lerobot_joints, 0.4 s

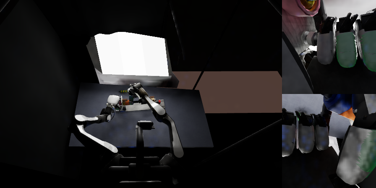R joints -5 -129 140 -4 -52 -40, 508 99 95, -52 45 -73, -83 -6 55, 41, tips 29 107 71, 31 39 76, 19 75 5, 35 73 -7, 50 72 -24. L joints 51 -56 61 143 53 -110, 495 193 87, 29 -77 -56, 93 10 35, 42, tips 39 -112 66, 38 -45 70, 19 -76 8, 34 -74 -5, 46 -74 -24. Camera -182 24 1294, 54 -1 -84, 0 -100 1
{"right_j1.pos": -5.3, "right_j2.pos": -129.3, "right_j3.pos": 140.3, "right_j4.pos": -3.6, "right_j5.pos": -51.6, "right_j6.pos": -39.8, "right_grip.pos": 44, "right_thumb_x.pos": 28.7, "right_thumb_y.pos": 107.0, "right_thumb_z.pos": 71.2, "right_index_x.pos": 31.4, "right_index_y.pos": 39.4, "right_index_z.pos": 76.1, "right_middle_x.pos": 19.2, "right_middle_y.pos": 75.3, "right_middle_z.pos": 4.9, "right_ring_x.pos": 35.2, "right_ring_y.pos": 73.0, "right_ring_z.pos": -7.3, "right_little_x.pos": 49.7, "right_little_y.pos": 72.1, "right_little_z.pos": -24.0, "left_j1.pos": 50.6, "left_j2.pos": -56.4, "left_j3.pos": 61.3, "left_j4.pos": 143.3, "left_j5.pos": 53.5, "left_j6.pos": -110.2, "left_grip.pos": 44, "left_thumb_x.pos": 38.7, "left_thumb_y.pos": -112.1, "left_thumb_z.pos": 66.3, "left_index_x.pos": 38.4, "left_index_y.pos": -44.7, "left_index_z.pos": 70.1, "left_middle_x.pos": 19.1, "left_middle_y.pos": -75.9, "left_middle_z.pos": 8.1, "left_ring_x.pos": 34.1, "left_ring_y.pos": -73.5, "left_ring_z.pos": -5.4, "left_little_x.pos": 45.9, "left_little_y.pos": -73.8, "left_little_z.pos": -24.0}

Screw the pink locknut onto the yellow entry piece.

{"right_j1.pos": -5.4, "right_j2.pos": -129.2, "right_j3.pos": 140.9, "right_j4.pos": -2.6, "right_j5.pos": -51.5, "right_j6.pos": -41.0, "right_grip.pos": 31, "right_thumb_x.pos": 28.6, "right_thumb_y.pos": 107.8, "right_thumb_z.pos": 71.3, "right_index_x.pos": 31.4, "right_index_y.pos": 39.3, "right_index_z.pos": 76.1, "right_middle_x.pos": 19.2, "right_middle_y.pos": 75.3, "right_middle_z.pos": 4.9, "right_ring_x.pos": 35.3, "right_ring_y.pos": 73.0, "right_ring_z.pos": -7.2, "right_little_x.pos": 49.7, "right_little_y.pos": 72.1, "right_little_z.pos": -24.1, "left_j1.pos": 38.8, "left_j2.pos": -53.3, "left_j3.pos": 63.9, "left_j4.pos": 132.4, "left_j5.pos": 28.0, "left_j6.pos": -102.9, "left_grip.pos": 51, "left_thumb_x.pos": 38.7, "left_thumb_y.pos": -112.1, "left_thumb_z.pos": 66.3, "left_index_x.pos": 38.4, "left_index_y.pos": -45.1, "left_index_z.pos": 70.1, "left_middle_x.pos": 19.1, "left_middle_y.pos": -75.9, "left_middle_z.pos": 8.0, "left_ring_x.pos": 34.1, "left_ring_y.pos": -73.5, "left_ring_z.pos": -5.4, "left_little_x.pos": 45.8, "left_little_y.pos": -73.7, "left_little_z.pos": -24.1}
